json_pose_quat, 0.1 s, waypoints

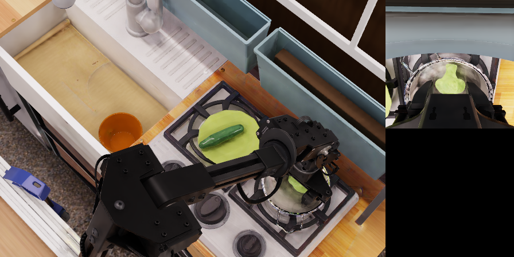R 351 -72 38, 1 -1 -100, 3 -100 1, 45. Camera 39 -178 838, 30 31 -90, 72 -70 0
{"arm": {"position": [0.351, -0.072, 0.038], "rotation": [0.003, 1.000, 0.015, 0.007], "gripper": 0.045}}

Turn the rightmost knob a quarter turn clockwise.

{"arm": {"position": [0.351, -0.071, 0.036], "rotation": [-0.001, 1.000, 0.010, 0.009], "gripper": 0.044}}
